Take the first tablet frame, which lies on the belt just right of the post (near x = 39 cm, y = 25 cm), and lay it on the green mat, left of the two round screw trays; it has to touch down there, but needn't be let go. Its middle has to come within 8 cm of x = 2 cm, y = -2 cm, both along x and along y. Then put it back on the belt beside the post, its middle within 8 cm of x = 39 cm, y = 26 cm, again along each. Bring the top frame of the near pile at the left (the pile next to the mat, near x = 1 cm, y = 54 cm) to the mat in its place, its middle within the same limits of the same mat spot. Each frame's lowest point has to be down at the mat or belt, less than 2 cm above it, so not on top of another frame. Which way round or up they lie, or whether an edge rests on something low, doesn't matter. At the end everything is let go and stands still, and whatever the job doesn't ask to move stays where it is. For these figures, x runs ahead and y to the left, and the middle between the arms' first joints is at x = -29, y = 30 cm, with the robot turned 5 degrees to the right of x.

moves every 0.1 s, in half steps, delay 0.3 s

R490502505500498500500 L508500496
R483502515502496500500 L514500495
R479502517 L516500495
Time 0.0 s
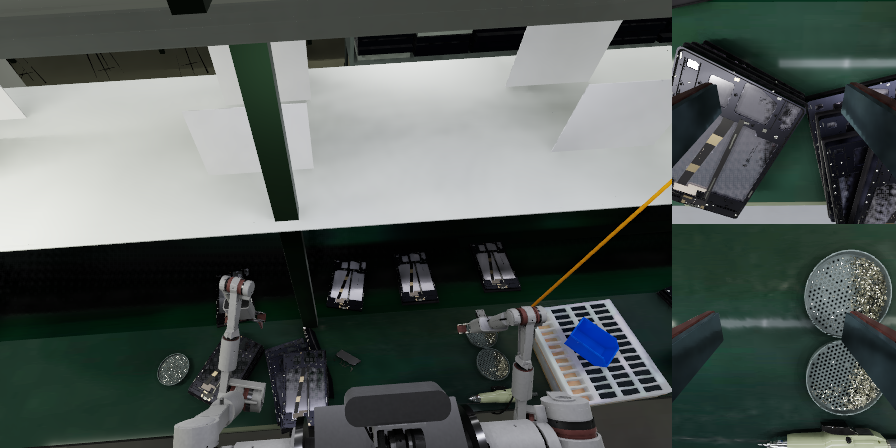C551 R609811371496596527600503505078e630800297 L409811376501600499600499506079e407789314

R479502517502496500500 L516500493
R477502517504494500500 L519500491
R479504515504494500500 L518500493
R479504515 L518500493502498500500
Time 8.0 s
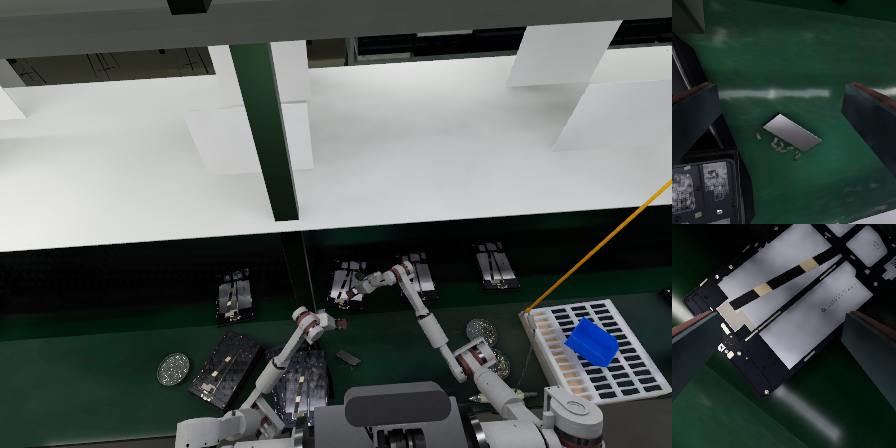C551 R506822424466586538575500566078e586784331 L486814375526594524596472507079e424796305

R477506513500496502500 L512508507506500498500
R477506513502494502500e501488516 L512510507506500498500
R479506513e503488516 L512510505504500498500e486502495
R481508513502496502500 L512510507504500498500e486502495
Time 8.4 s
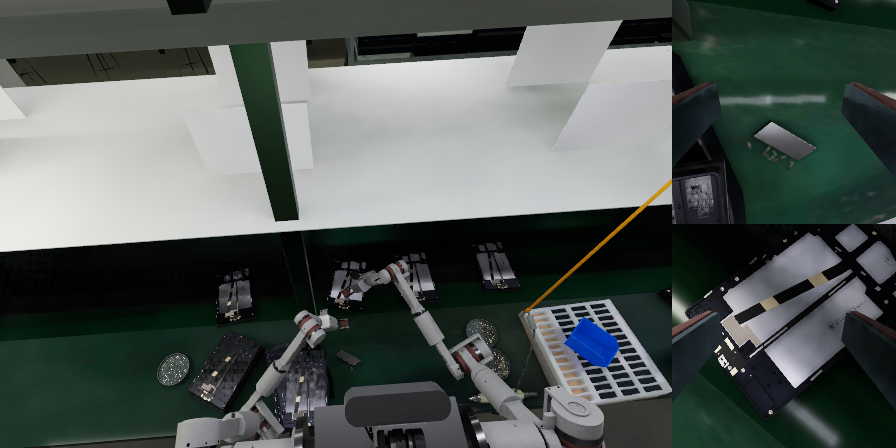C551 R501823426465586538573500568078e584782333 L489815377528592528595469506079e424797303

R481508513 L508508506506500498500
R479508511500496502500 L504506502
R477506511502494500500 L500506498
R479506511
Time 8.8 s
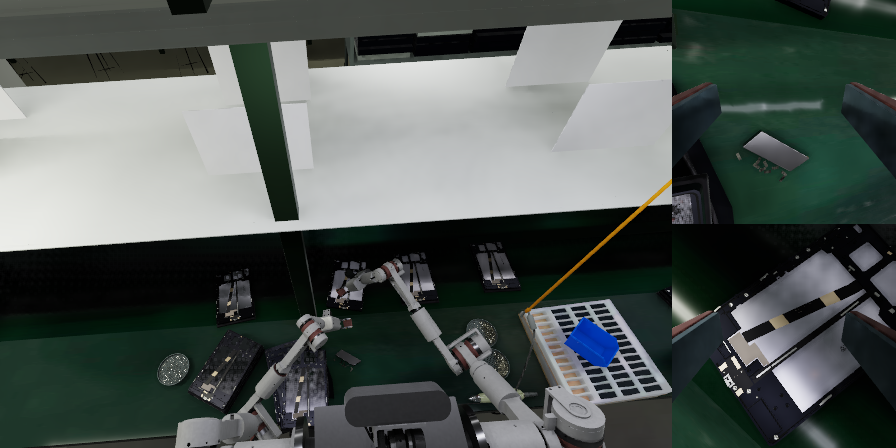C551 R495824428462585537571500571078e582779336 L492816379530590532594467505079e422798302

R477506511502496502500
R475506513
R477506513500496502500
R477504511502494502500e495482516
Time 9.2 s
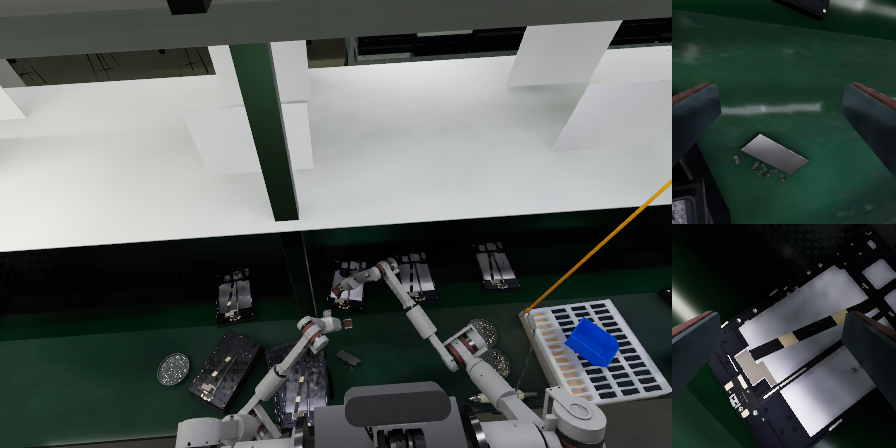C551 R490825430461584537568500573078e579776337 L492817379530590533594467504079e422798301

R481506511e497484514
R485508511502498500500
R483506511500496502500
R485506509
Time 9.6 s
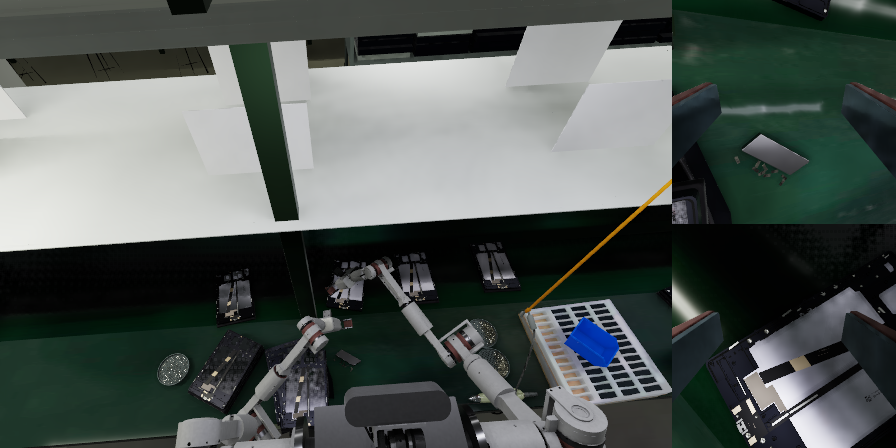C551 R484825432458583536565500576078e576773339 L492817379530590533594467504079e422798301

R489504509502498500500
R490504507
R490504507500498502500
R492504507
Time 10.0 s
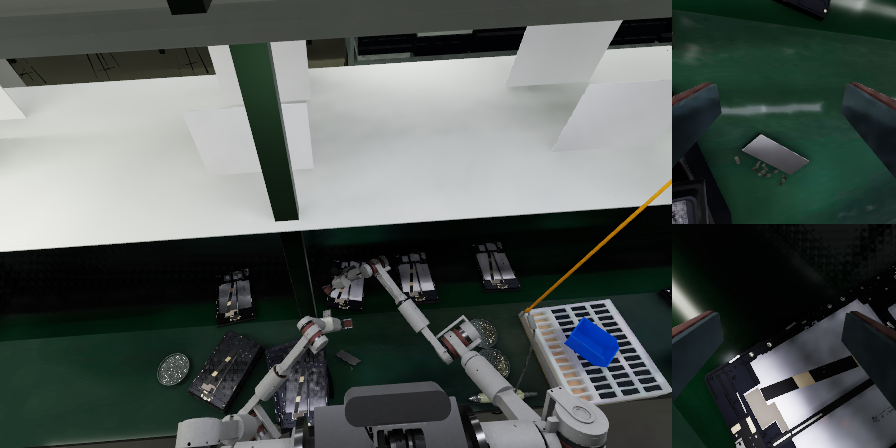C551 R480827433457583535563500578078e574770341 L492817379530590533594467504079e422798301

R494504508
R494504506502498500500
R496504506
R498504506
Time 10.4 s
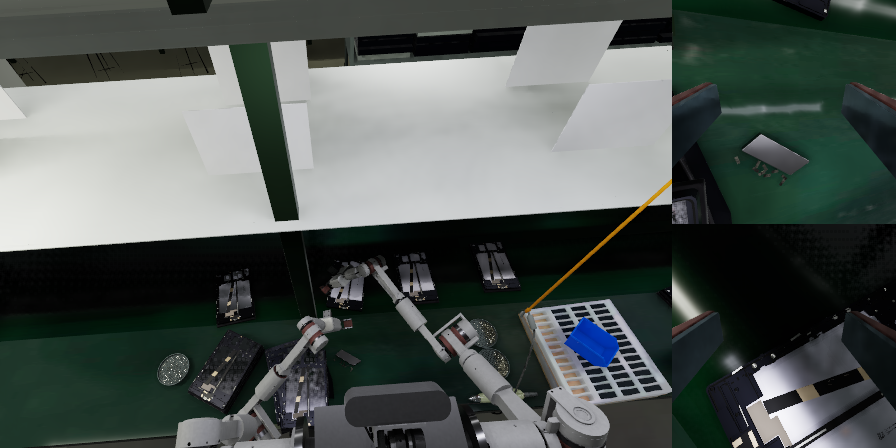C551 R477827434456583535562500579078e572768341 L492817379530590533594467504079e422798301

R498504506
R498504506500498502500
R498504506
R500504506
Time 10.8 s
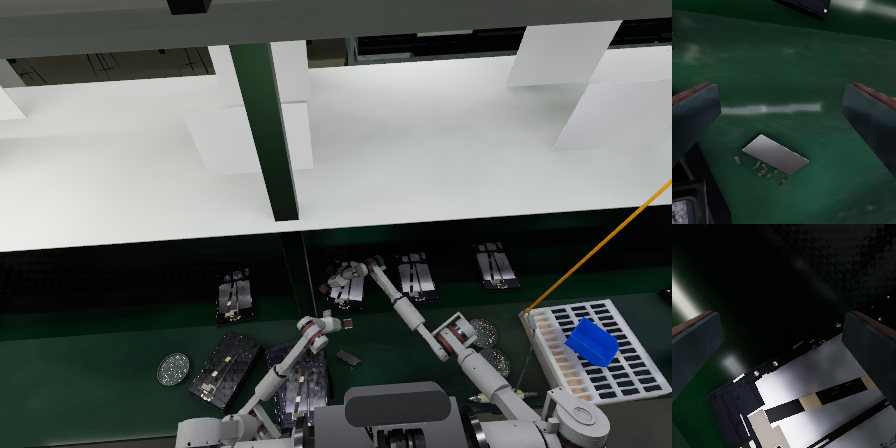C551 R476827434456583535561499579078e571767342 L492817379530590533594467504079e422798301

R500502506
R500502506
R500502506
R500504504
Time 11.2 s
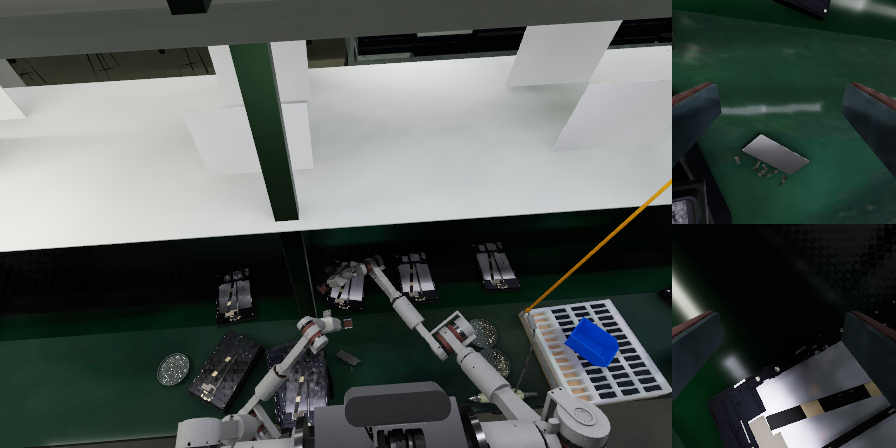C551 R474828435455582534560499580078e570766342 L492817379530590533594467504079e422798301

R500504504
R500502506500498500500
R500502506
R500502506
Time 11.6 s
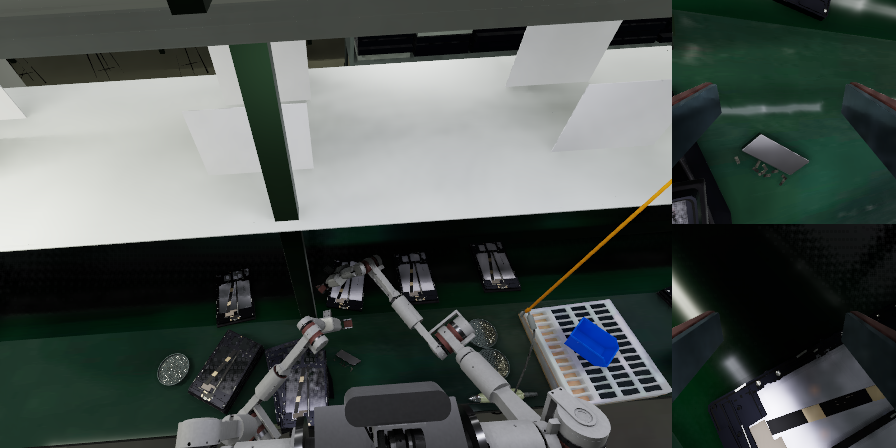C551 R473828435455582534560499580078e569765342 L492817379530590533594467504079e422798301

R500504506
R500504506
R502502504
R504502504
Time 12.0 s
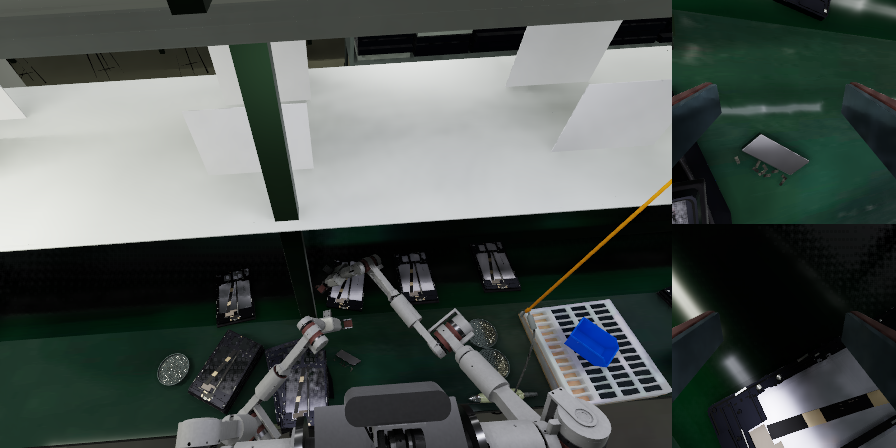C551 R472828436455583534559499581078e568764343 L492817379530590533594467504079e422798301

R504502504
R506502504
R504502502
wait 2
R504502502502500502460
R504502502502500502460
R506504502500500500460
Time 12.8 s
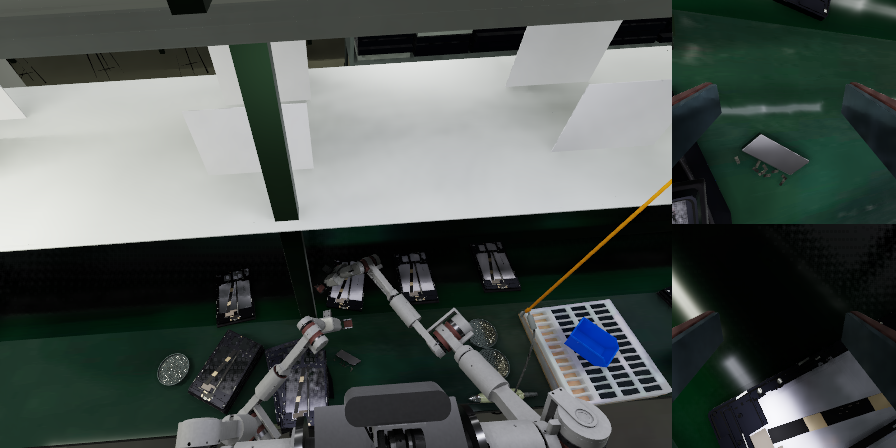C551 R472828436455582534559499581078e567763343 L492817379530590533594467504079e422798301

R504502502500500500460
R504502500500500500465
R506502502500500500478
R504502502
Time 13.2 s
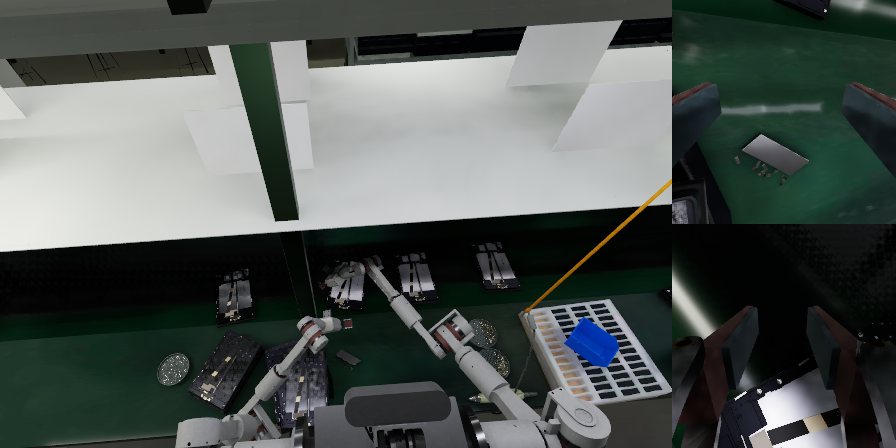C551 R472828436454582534559499581029e568764343 L492817379530590533594467504079e422798301

R504502502
R504502502
R506502502
R504502500
